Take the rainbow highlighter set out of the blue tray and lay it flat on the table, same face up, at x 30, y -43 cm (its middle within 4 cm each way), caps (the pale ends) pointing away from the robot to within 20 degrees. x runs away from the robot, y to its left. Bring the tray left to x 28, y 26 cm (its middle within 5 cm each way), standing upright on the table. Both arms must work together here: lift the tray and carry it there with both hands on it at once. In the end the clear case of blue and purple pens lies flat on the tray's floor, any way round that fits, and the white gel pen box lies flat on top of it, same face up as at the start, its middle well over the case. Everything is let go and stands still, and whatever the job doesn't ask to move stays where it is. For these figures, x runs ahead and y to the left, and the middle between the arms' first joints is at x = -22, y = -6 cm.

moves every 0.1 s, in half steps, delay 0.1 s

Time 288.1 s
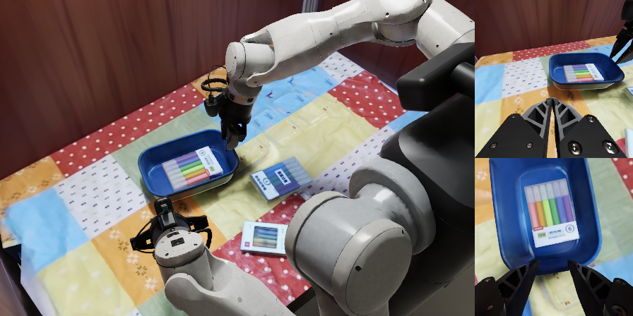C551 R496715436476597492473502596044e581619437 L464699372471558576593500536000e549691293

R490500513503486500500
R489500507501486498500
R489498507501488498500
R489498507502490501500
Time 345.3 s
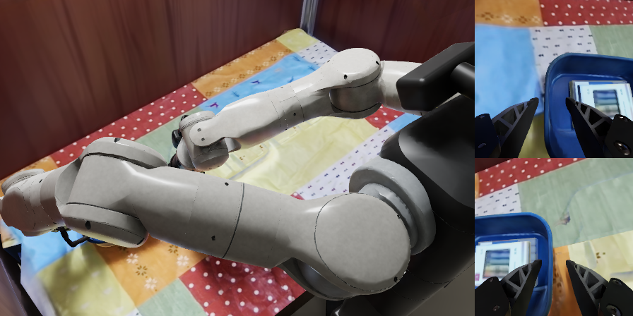C551 R466719408465590527587520545039e560643415 L414717381497589545587480545040e469609324

R512420484 L502430474
R509444489 L503456482
R505474496 L503484487
R498486499 L501496493
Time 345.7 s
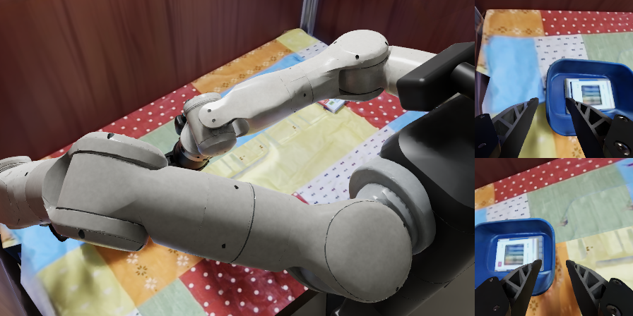C551 R469706405465590527587520545039e562638420 L414705377497589545587480545040e471599318

R500496500 L501504493
R499496502 L501504493
R499496502 L499504494
R499496502 L499502494
L501502496
hold
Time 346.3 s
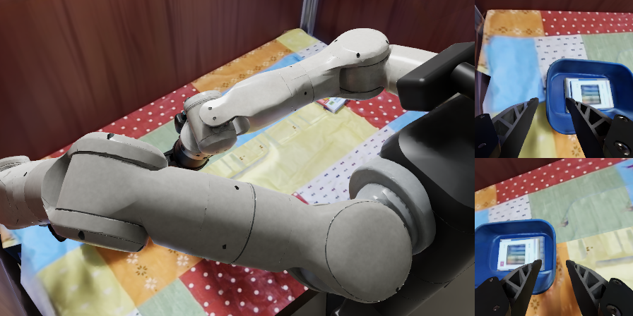C551 R469705405464589527587521545039e562637420 L414705377497589545587480545040e471599317

hold
hold
hold
hold
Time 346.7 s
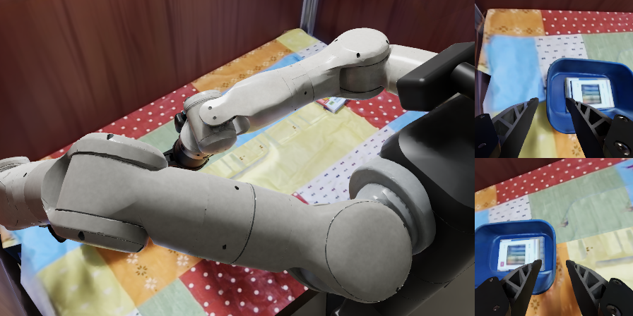C551 R469705405464589527587521545039e563637420 L414705376497589545587480546040e471599317

hold
hold
hold
hold
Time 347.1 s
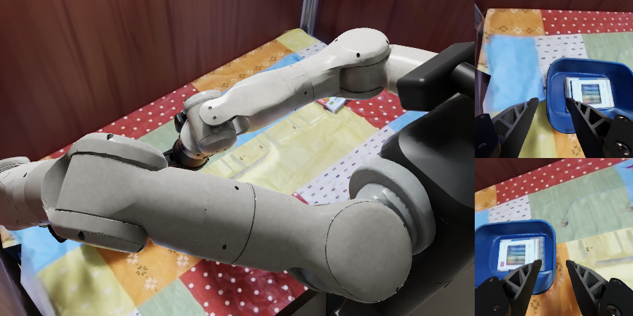C551 R469705405464589527587521545039e563637420 L414705376497589545587480546040e471599317

hold
hold
hold
hold
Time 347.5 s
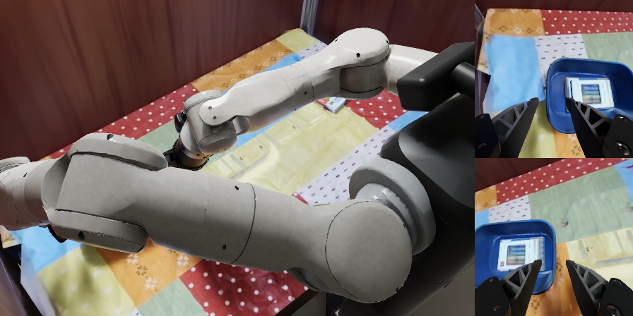C551 R469705405464589527587521545039e563637420 L414705376497589545587480546040e471599317

done
